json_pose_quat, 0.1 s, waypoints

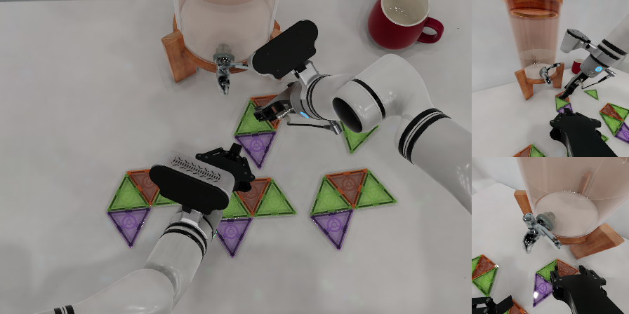R 501 -92 23, 35 21 -91, 51 -86 0, 62. L 406 -11 78, 70 -38 -61, -48 -88 -1, 0. Camera 169 14 928, 26 -3 -97, -11 -99 0
{"right": {"position": [0.501, -0.092, 0.023], "rotation": [0.055, -0.943, -0.258, -0.202], "gripper": 0.062}, "left": {"position": [0.406, -0.011, 0.078], "rotation": [0.107, 0.869, -0.225, 0.428], "gripper": 0.000}}

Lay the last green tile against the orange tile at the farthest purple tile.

{"right": {"position": [0.501, -0.094, 0.038], "rotation": [0.055, -0.944, -0.257, -0.201]}, "left": {"position": [0.406, -0.011, 0.077], "rotation": [0.106, 0.872, -0.220, 0.425]}}
